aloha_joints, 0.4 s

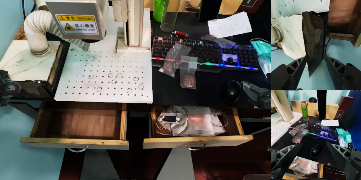R joints -118 -78 126 -134 -4 47 50, 364 -316 134, 80 18 -57, 25 -97 5, 82. L joints 119 -42 -110 -121 53 16 -71, 354 436 63, 46 25 -85, -88 0 -47, 50. Camera 112 21 518, 48 1 -88, 3 -100 0
[2.070, -0.725, -1.928, -2.110, 0.918, 0.277, -1.248, 0.61, -2.068, -1.365, 2.196, -2.338, -0.074, 0.826, 0.876, 1.00]

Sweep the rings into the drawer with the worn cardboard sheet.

[2.216, -0.772, -2.030, -2.178, 0.908, 0.251, -1.216, 0.06, -2.068, -1.365, 2.196, -2.338, -0.074, 0.826, 0.876, 1.00]
